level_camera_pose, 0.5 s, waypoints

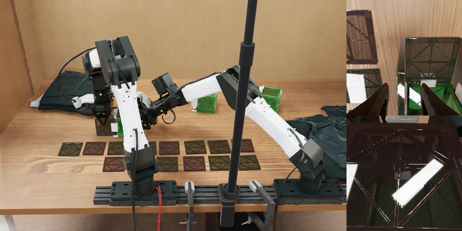R -152 818 1220, -85 53 0, -1 -1 100, 77. L -253 789 1182, 0 100 0, 1 0 100, 34. Camera 862, 0 54 84, 100 0 0
R462704555415553500499499600077 L437697546500600500501500600034

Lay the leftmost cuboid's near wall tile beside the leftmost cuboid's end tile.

R462704555415553500499499600068 L435697545501600500498500600000
